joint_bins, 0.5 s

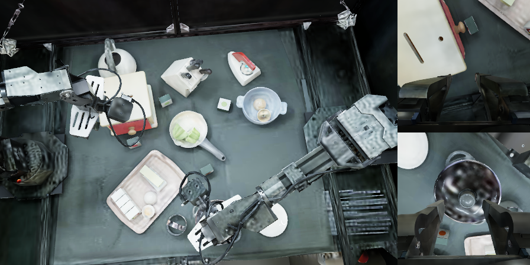R joints 27 22 -10 0 80 86, -214 -74 117, 2 -6 -100, -53 84 -6, 51. L joints 17 -17 30 0 77 31, 80 226 162, -1 0 -100, -97 25 1, 34. Camera -191 -25 909, 27 -2 -96, -9 -100 -1

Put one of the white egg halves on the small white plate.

128 128 126 128 130 128 197 128 128 128 128 128 128 126
